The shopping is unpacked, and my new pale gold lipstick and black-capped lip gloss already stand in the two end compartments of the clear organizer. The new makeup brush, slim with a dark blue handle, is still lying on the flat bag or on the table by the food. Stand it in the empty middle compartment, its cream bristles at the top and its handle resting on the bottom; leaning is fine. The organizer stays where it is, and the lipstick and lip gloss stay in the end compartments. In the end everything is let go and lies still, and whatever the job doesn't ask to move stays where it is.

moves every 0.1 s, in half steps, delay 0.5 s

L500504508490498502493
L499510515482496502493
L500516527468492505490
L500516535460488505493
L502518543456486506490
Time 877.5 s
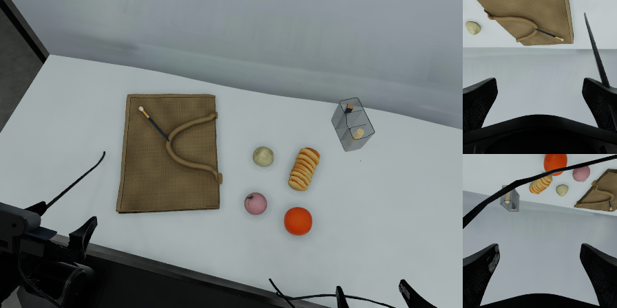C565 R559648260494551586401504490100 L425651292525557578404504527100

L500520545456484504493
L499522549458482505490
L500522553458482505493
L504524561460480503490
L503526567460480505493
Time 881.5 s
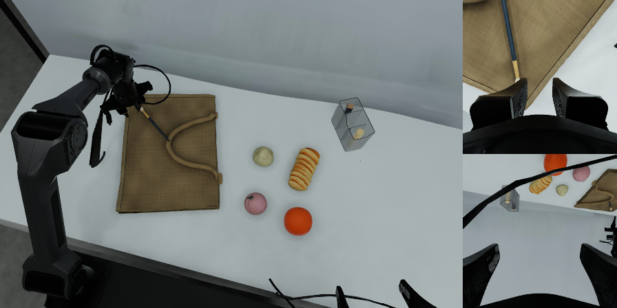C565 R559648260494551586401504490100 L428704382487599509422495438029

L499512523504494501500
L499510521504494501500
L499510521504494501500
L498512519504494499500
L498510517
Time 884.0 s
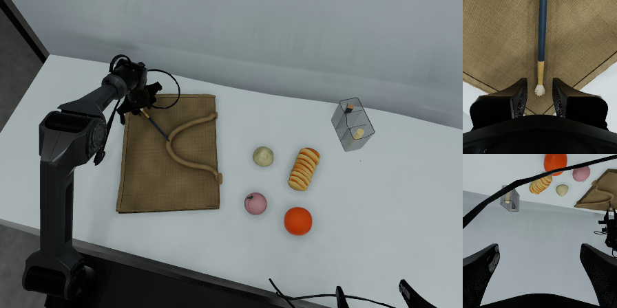C565 R559648260494551586401504490100 L432718390487598516425501433029

L507514494
L507512494
L507512496
L507512494
L507510494
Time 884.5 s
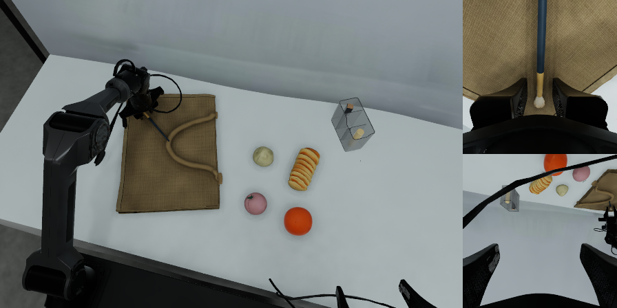C565 R559648260494551586401504490100 L432722390487598515425500434029

L507510494
L507510496
L505510497
L505508497
L505508497
L505508497
L505508497
L503506497
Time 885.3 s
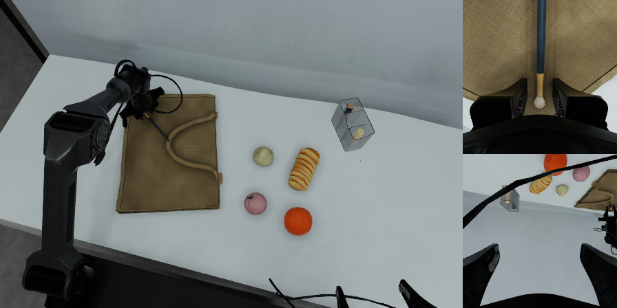C565 R559648260494551586401504490100 L432722390486598515425499434029

L503506497
L503506497
L502506498
L502504498
L502504498
L502504498
L502504498
L502504498
L502504498
L502502498
L502502498
L502504498
L502500498
L502496498
L502498498498500498471
L502498498498500498471
L497496497498498500485
L490496492494498501495
L490496490494498501495
L490496492494498501495
L497478486496502501495
L502462481498506500495
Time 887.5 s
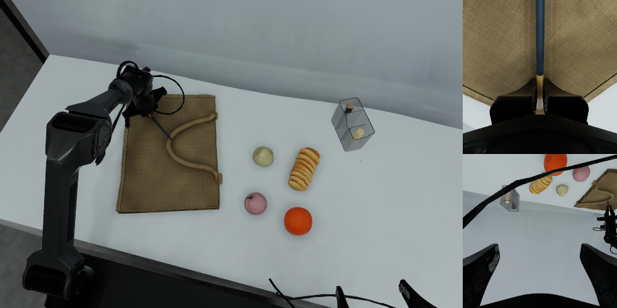C565 R559648260494551586401504490100 L434723391487598518424502435005

L521452466498520498495
L540438460500532498495
L557432460503542495495
L563432461505546495495
L547444479507534496495
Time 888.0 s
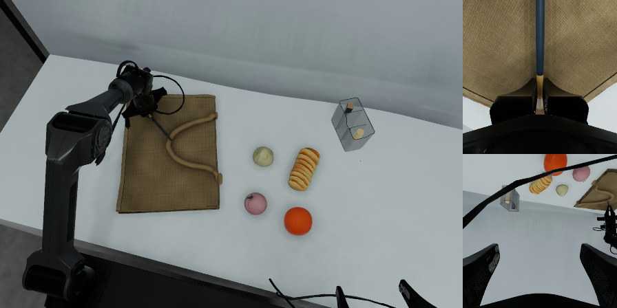C565 R559648260494551586401504490100 L434723389487598514423499436005

L548450479509536494495
L552452474509540494495
L542456484509532494495
L549458483509536494495
L554458475509540494495
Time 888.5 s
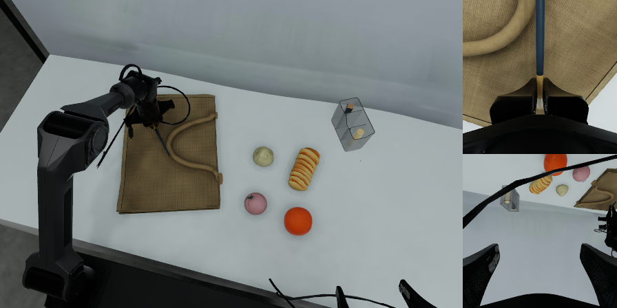C565 R559648260494551586401504490100 L443717376491599508410496457005

L562458465508548492495
L569460460510550491495
L569462460510550490495
L569462460510550490495
L569464462510552490495
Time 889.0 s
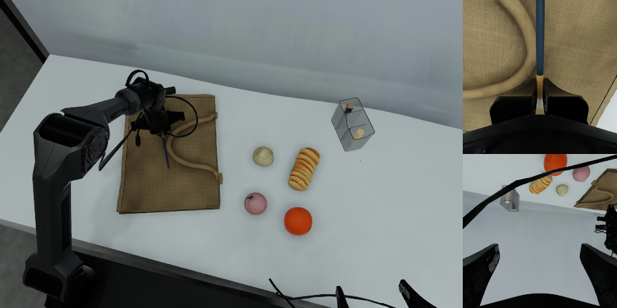C565 R559648260494551586401504490100 L451715367496600507402497480005

L569466462512552491495
L569468460512552489495
L569470460512550489495
L569470462514550489495
L569472462514550489495
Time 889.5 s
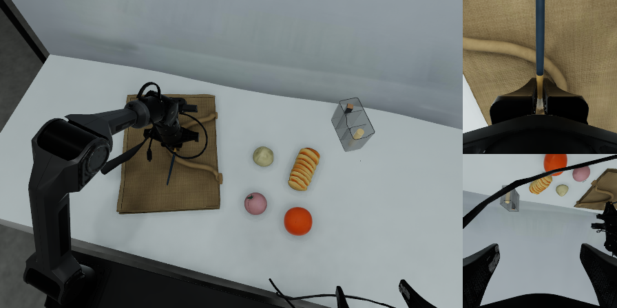C565 R559648260494551586401504490100 L463713354502600504401501515005

L569474462513550487495
L569474460513550487495
L569476460513550487495
L571476459513550487495
L571478459515550486495
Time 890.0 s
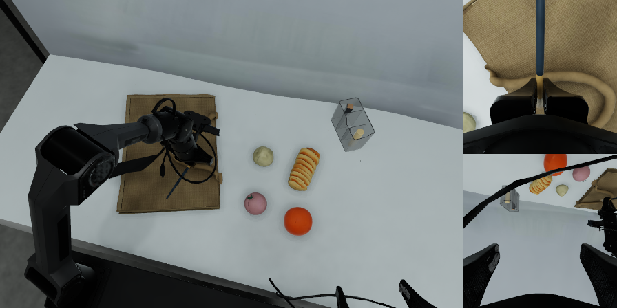C565 R559648260494551586401504490100 L475712342507600502413505548005

L571478459515550486495
L573480459515550484495
L573482459513550485495
L572486457513550485495
L572492455513550485495
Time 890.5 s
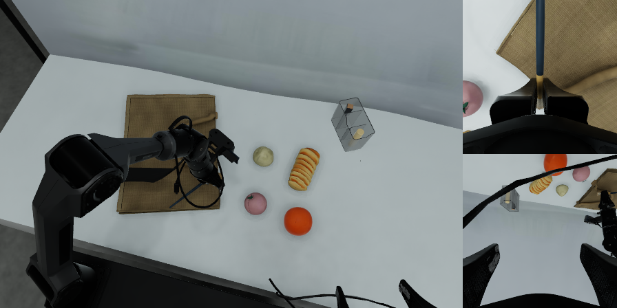C565 R559648260494551586401504490100 L487713330512599499435508576005

L572496455513550485495
L574496455515548484495
L578498456515548484495
L580498457514548482495
L563492478513532485495
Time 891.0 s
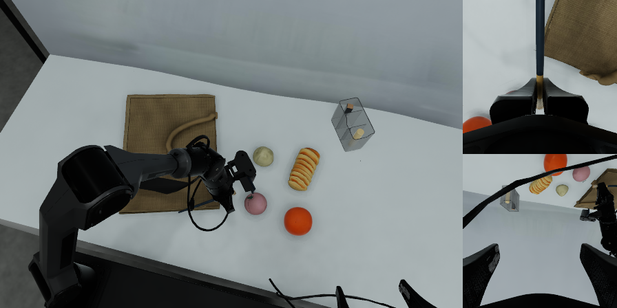C565 R559648260494551586401504490100 L499714317517598497467509594005

L561494478513530485495
L559498480513530485495
L561498480511530485495
L556500483509526486495
L549498491509518488495
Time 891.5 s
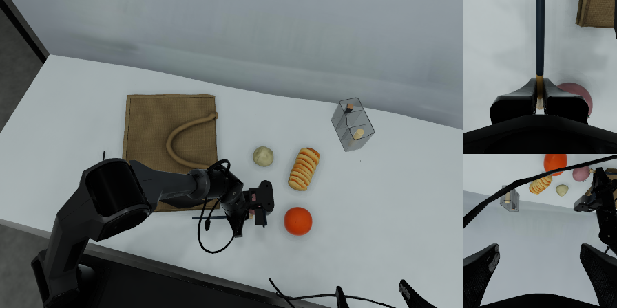C565 R559648260494551586401504490100 L510719305520598493501507600005

L544496496509514488495
L541494499509512488495
L536488504508510488495
L533488509508506488495
L529488512506504490495
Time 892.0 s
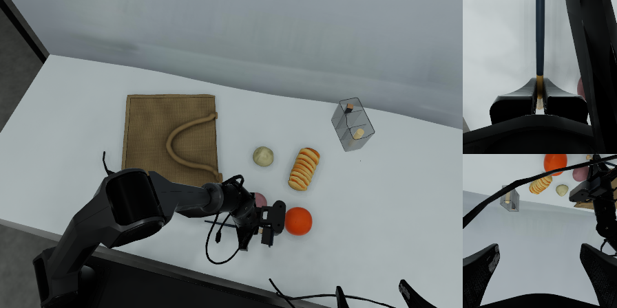C565 R559648260494551586401504490100 L516723298522597491519505598005

L529490512506502490495
L529492510506502490495
L529492510506502490495
L525492509506502492495
L521490510506502492495
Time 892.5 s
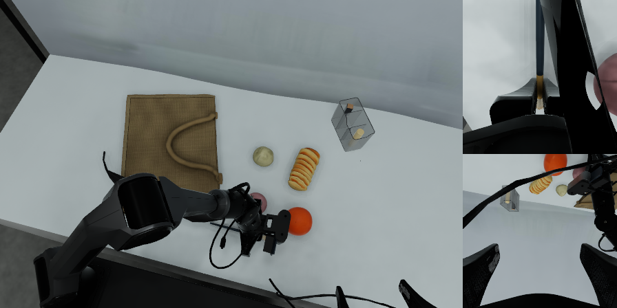C565 R559648260494551586401504490100 L519727296522597491525504597005

L517490511505500493495
L517490511505500493495
L517490511505500493495
L515492511505500495495
L512492508
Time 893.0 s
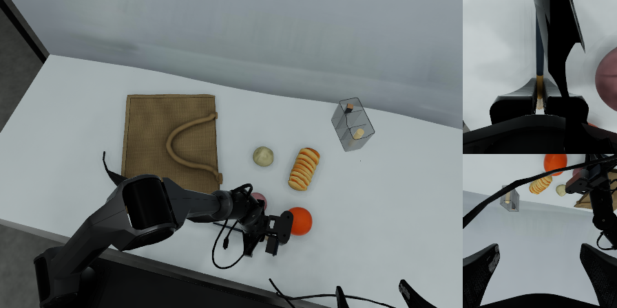C565 R559648260494551586401504490100 L520727296523597491526503596005

L508492506
L503494503
L503494503
L502494502
L502494502
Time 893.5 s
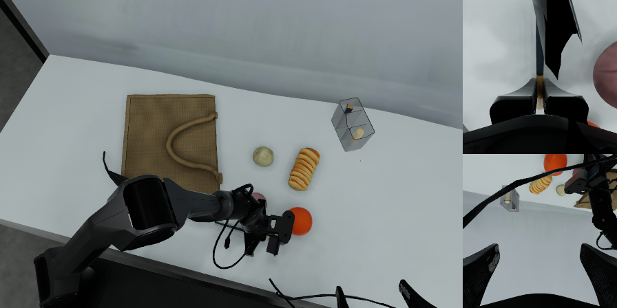C565 R559648260494551586401504490100 L522727297524597492527501596005

L500496502
L500496500
L500496500
hold
hold
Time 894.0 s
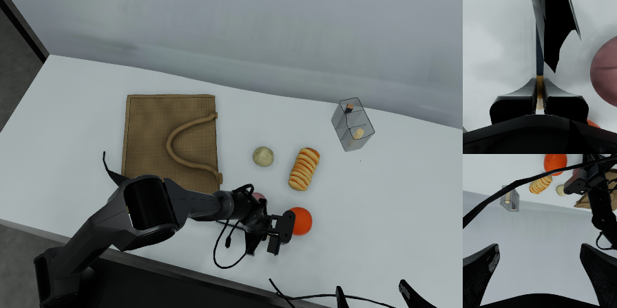C565 R559648260494551586401504490100 L522727297525597493527500596005

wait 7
L500500500500500500523
L500500500500500500523
L500500500500500500516
hold
hold
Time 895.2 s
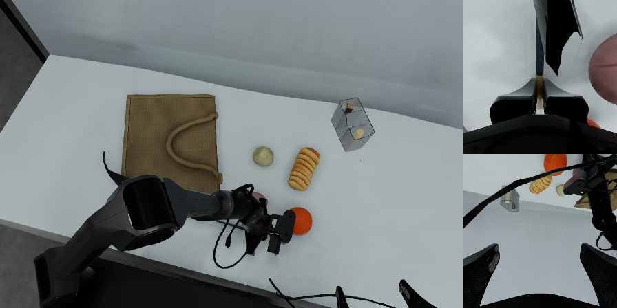C565 R559648260494551586401504490100 L522726297525597493527500596005

hold
hold
L496482501500498498500
L494462501501498496500
L480442504501494496500
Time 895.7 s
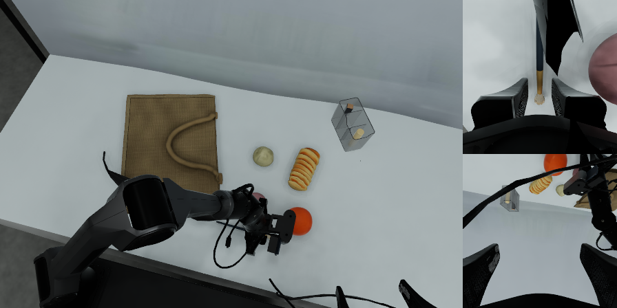C565 R559648260494551586401504490100 L522726297525597493527500596027

L467432508499490496500
L459436509500488498500
L449440512498484500500
L441442513498482500500
L436442515498480500500
L449458512498486500500
R497506503496496499492 L447462512498484502500
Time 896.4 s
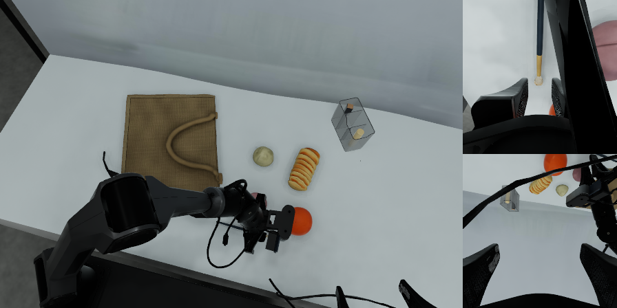C565 R559648260494551586401504490100 L520714298530595495523498597027

R492510508493490497492 L440460514497480503500
R488516511491486496500 L430452516497476503500
R490514510491488496500 L445464512498482500500
R487518515488484494492 L443466513498480500500
R482520520484480493492 L438464514498478500500
